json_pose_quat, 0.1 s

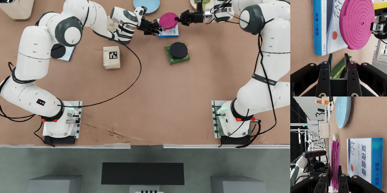R 629 -204 96, 4 98 -21, -2 -21 -98, 17. L 555 -85 73, 8 -82 -57, 6 -57 82, 28. Camera -230 13 1121, 29 0 -96, 0 -100 0
{"right": {"position": [0.629, -0.204, 0.096], "rotation": [0.627, -0.779, 0.023, -0.010], "gripper": 0.017}, "left": {"position": [0.555, -0.085, 0.073], "rotation": [0.462, 0.885, 0.046, 0.019], "gripper": 0.028}}

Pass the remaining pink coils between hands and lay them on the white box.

{"right": {"position": [0.630, -0.201, 0.083], "rotation": [0.619, -0.785, 0.005, -0.005], "gripper": 0.000}, "left": {"position": [0.558, -0.096, 0.054], "rotation": [0.460, 0.887, 0.043, 0.021], "gripper": 0.027}}
